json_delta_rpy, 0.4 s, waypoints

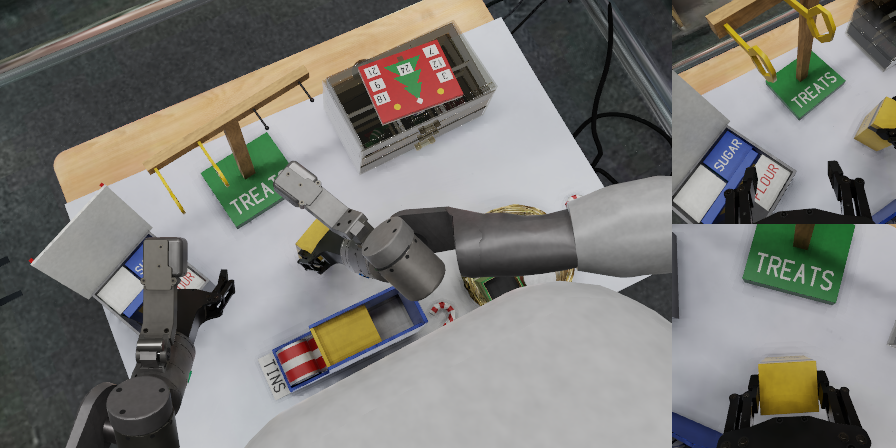R 344 -49 87, 45 21 -87, 44 -90 0, 52. L 349 124 169, 63 -32 -70, -46 -89 0, 67. Camera 123 31 1012, 24 -12 -96, -44 -90 0

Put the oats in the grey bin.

{"right": {"grip": 0.14}, "left": {"position": {"x": -19.3, "y": -51.2, "z": -1.6}, "rotation": {"roll": 0.1, "pitch": 0.2, "yaw": -28.6}, "grip": 0.94}}
